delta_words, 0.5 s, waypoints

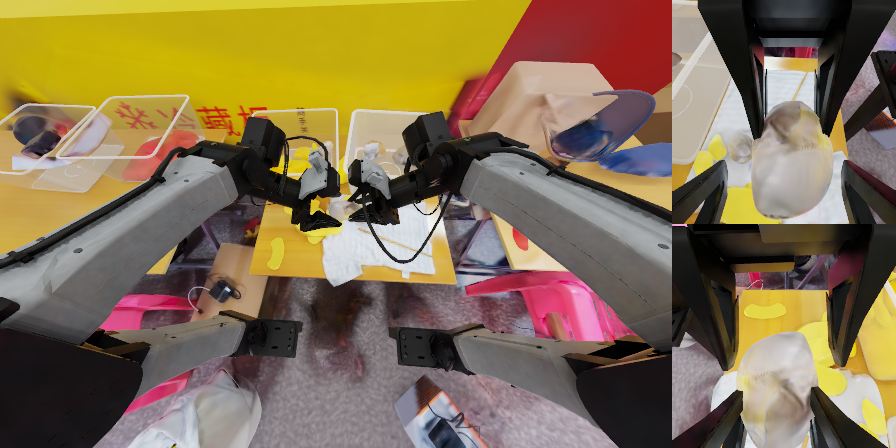R 25 362 213, -81 58 0, 1 1 100, 41. L -14 362 219, 82 57 1, 1 0 -100, 76. Camera 509, -3 90 44, 100 4 0

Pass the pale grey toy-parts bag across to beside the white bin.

R right 0 tipaway 0 close 5 L right 3 down 7 near 5 tipnear 1 tipleft 1 close 4
